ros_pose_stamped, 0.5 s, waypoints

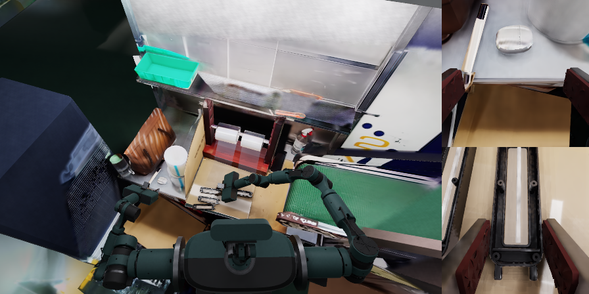R 427 81 22, 9 64 -76, 99 -14 0, 31. L 419 434 98, 61 -21 -76, -34 -94 -1, 66. Camera -121 33 1369, 53 2 -85, -1 -100 -3
right_pose: {position: {x: 0.4269, y: 0.0808, z: 0.0224}, orientation: {x: -0.707, y: -0.618, z: -0.260, w: 0.226}}
right_gripper: {position: 0.0307}
left_pose: {position: {x: 0.4185, y: 0.4341, z: 0.0978}, orientation: {x: 0.925, y: -0.161, z: 0.338, w: 0.056}}
left_gripper: {position: 0.0657}

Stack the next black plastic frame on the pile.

right_pose: {position: {x: 0.4225, y: 0.0556, z: 0.0513}, orientation: {x: -0.709, y: -0.616, z: -0.260, w: 0.225}}
right_gripper: {position: 0.0004}
left_pose: {position: {x: 0.4186, y: 0.4340, z: 0.0979}, orientation: {x: 0.925, y: -0.161, z: 0.339, w: 0.056}}
left_gripper: {position: 0.0655}
